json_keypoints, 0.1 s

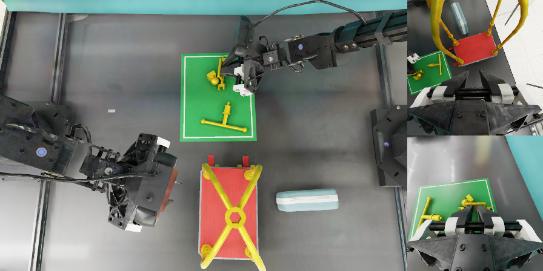R 200 -11 23, 10 77 -63, 99 -12 1, 4. L -119 83 173, -17 -57 -81, -96 27 1, 30. Camera -134 3 680, 23 5 -97, 2 -100 -4
{"right": {"points": [188.9, -103.7, 97.7, 188.7, -9.4, 22.5, 212.2, -12.2, 22.7]}, "left": {"points": [-98.8, 150.4, 269.7, -142.7, 89.3, 173.0, -95.0, 75.8, 172.6]}}

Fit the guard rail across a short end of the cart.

{"right": {"points": [187.5, -103.6, 112.7, 189.4, -9.5, 37.5, 209.2, -12.0, 37.6]}, "left": {"points": [-98.8, 150.5, 269.8, -142.9, 89.4, 173.1, -94.8, 75.8, 172.6]}}
